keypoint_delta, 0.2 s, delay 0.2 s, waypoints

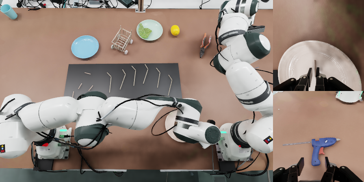R 696 924 625, 14 73 -66, -98 0 -21, 54. L 297 989 151, 1 97 24, -16 24 -96, 14. Camera 1017, 0 93 36, 100 0 0

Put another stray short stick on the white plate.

R498500500498499501507499500 L502502503505501494504499503
